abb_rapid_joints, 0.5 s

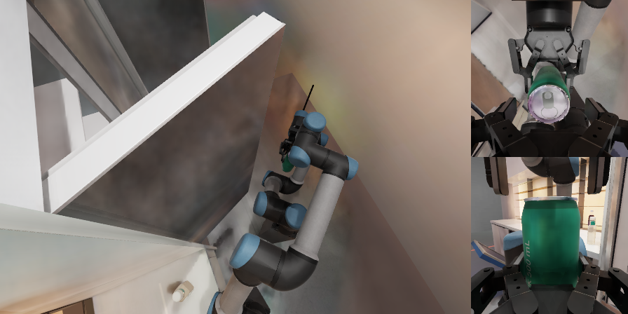R joints -267 53 -108 -126 94 0, 126 -480 489, -12 99 0, 99 12 -1, 59. L joints -271 -54 44 -80 -90 -8, 124 -487 575, 0 0 -100, -99 -12 0, 85. Camera 200 10 1546, 16 -35 -92, -91 -42 0
T_ROB_R: MoveAbsJ [-267.3,53.4,-107.8,-125.6,94.3,0.2], vmax, fine, tool0;
T_ROB_R: g_MoveTo 59.0;
T_ROB_L: MoveAbsJ [-270.8,-54.0,44.1,-80.0,-90.0,-7.9], vmax, fine, tool0;
T_ROB_L: g_MoveTo 84.6;

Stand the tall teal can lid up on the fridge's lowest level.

T_ROB_R: g_MoveTo 19.2;
T_ROB_L: MoveAbsJ [-270.8,-53.4,40.7,-77.1,-90.0,-7.9], vmax, fine, tool0;
T_ROB_L: g_MoveTo 84.8;
